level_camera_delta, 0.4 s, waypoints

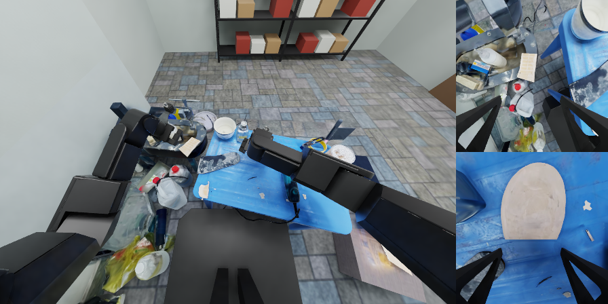R 129 539 290, 5 99 10, 90 0 -45, 99. L -246 456 345, 16 93 34, 90 0 -43, 99. Base. Camera 568, 0 87 50, 100 0 0

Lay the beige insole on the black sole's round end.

R501502499500500500500 L500499500500500499500 B500499500
